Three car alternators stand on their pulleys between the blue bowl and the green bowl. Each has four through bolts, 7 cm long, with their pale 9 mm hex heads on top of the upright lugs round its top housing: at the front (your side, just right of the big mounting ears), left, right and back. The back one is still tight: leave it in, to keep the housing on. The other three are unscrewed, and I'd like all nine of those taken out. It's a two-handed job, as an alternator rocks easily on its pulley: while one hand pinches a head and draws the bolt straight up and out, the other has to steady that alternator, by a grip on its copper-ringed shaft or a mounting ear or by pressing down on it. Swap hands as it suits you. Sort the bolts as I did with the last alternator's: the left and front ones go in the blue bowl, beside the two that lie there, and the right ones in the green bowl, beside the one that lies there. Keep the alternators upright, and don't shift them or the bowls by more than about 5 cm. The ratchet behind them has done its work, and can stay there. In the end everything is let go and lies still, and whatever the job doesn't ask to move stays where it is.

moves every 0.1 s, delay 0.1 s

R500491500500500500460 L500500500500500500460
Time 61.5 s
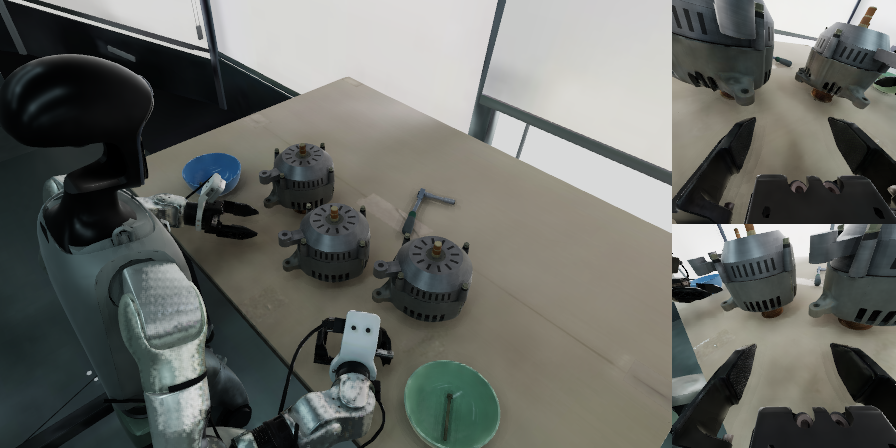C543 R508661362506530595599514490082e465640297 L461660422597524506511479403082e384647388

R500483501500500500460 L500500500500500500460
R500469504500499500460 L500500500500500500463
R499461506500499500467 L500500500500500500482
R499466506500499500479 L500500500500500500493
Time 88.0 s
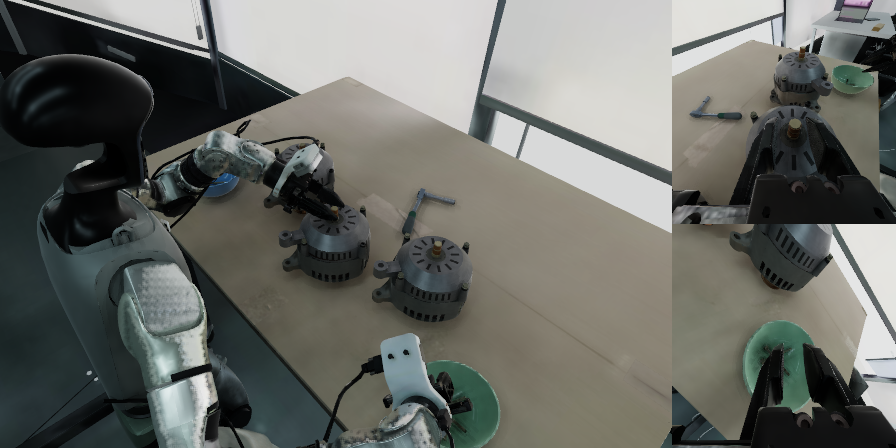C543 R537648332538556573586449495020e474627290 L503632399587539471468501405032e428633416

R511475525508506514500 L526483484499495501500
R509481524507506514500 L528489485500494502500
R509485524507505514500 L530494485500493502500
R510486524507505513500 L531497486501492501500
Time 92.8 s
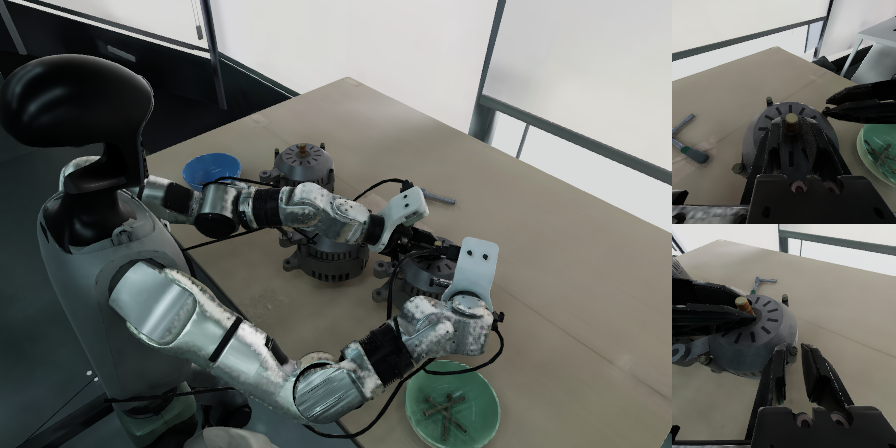C543 R551640367528550582595501468017e497621314 L544635378592539502502501400023e457616384

R501502499
R500502499
hold
hold
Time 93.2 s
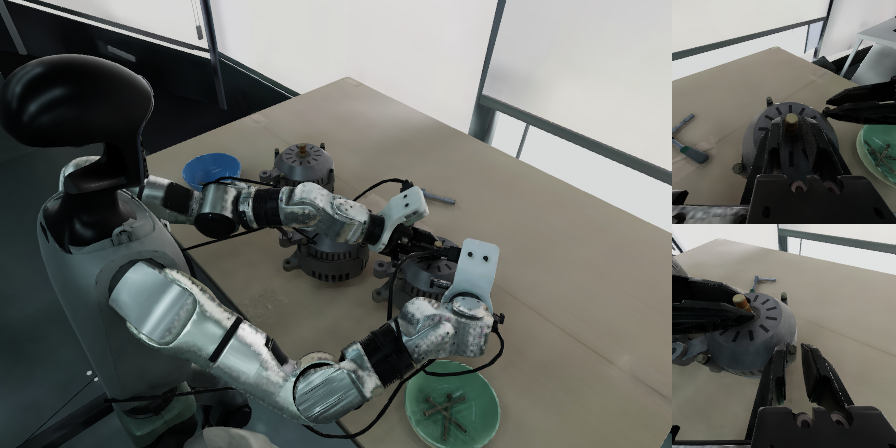C543 R552641367528550582594501467017e497622314 L544635378592539502502501400023e457616384

hold
hold
R501498501 L500500501499500500478
R501497501 L500500501500500500478
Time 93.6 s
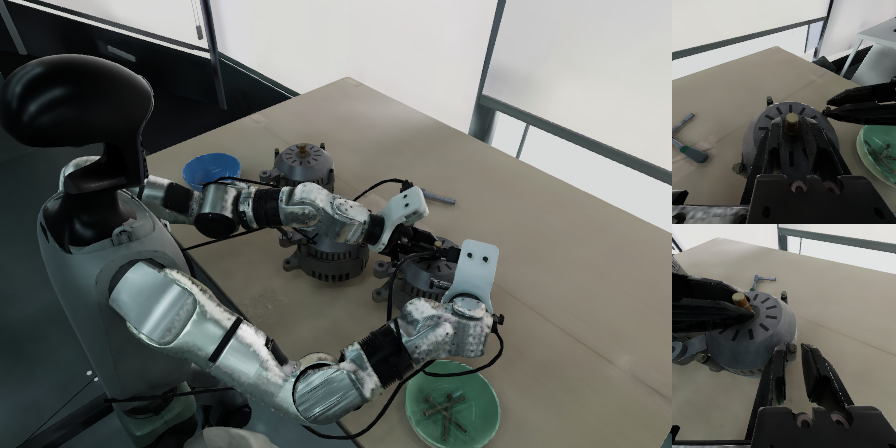C543 R551641367528550582594501467017e497622314 L544635378592539502502501400018e457616384

R501498500 L500500498499501500488
L500500498500501500488
L500500498500501500488
hold
R501500500500501500483
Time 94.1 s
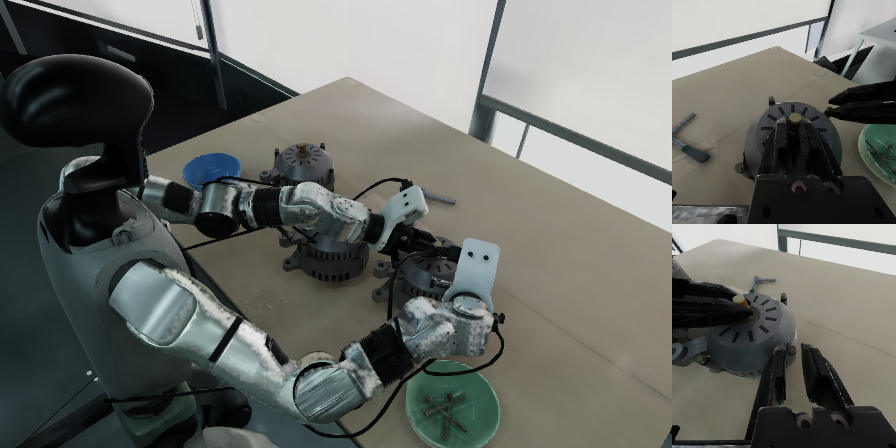C543 R552640367528550582594501467017e497621314 L544635379592539502502500400013e457616385

R501499500500501500483
R500499500500500500493
R500499500500500500493
R500499500500500500493
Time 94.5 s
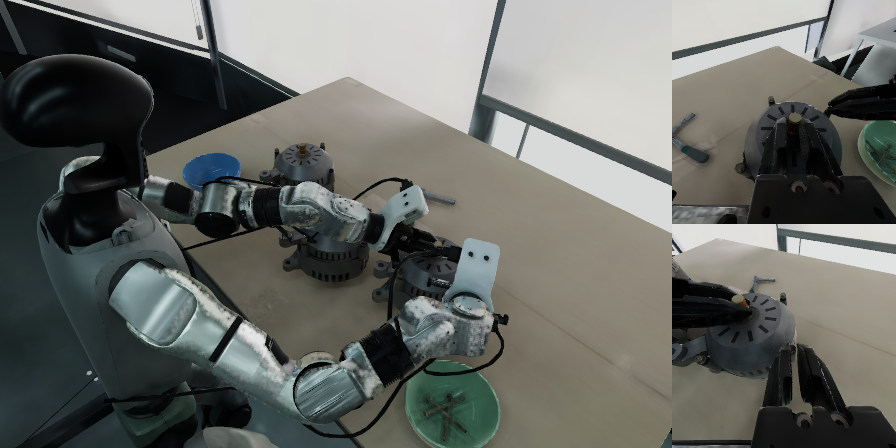C543 R552640367528550582594501467008e497621314 L544635379592539502502500400013e457616385

hold
R500491500
R500483500
R500472500
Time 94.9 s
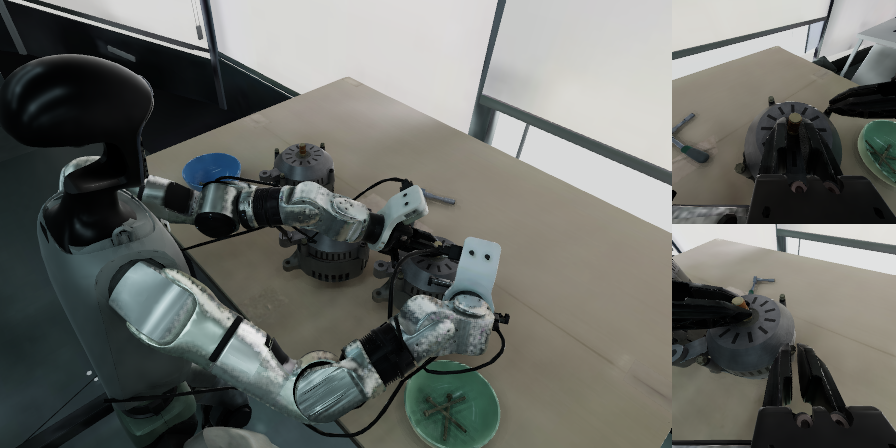C543 R552639367529550581594501466008e497620314 L544635379592539502502500400013e457616385

R500466500
R499462500
R499463500
R496473495500500501493
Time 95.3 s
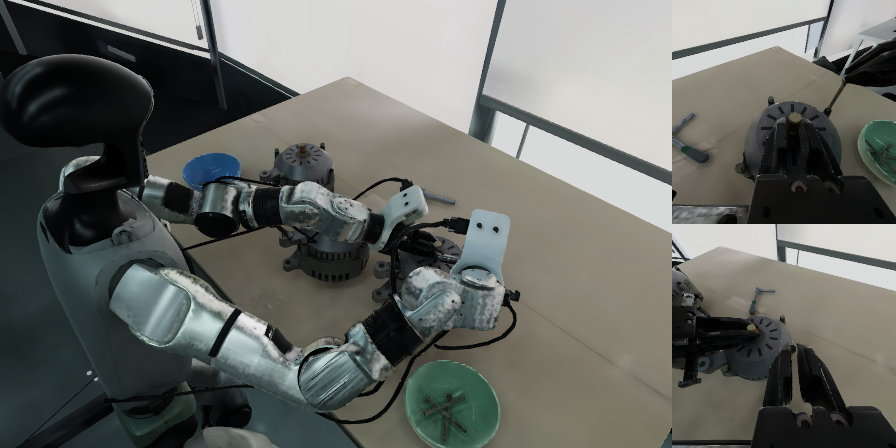C543 R552626367529550581594499467008e499614314 L544635379592539502502500400013e457616385

R494483489499499501493
R489500480496498499493
R486508474496498498493
R484515472494497496493
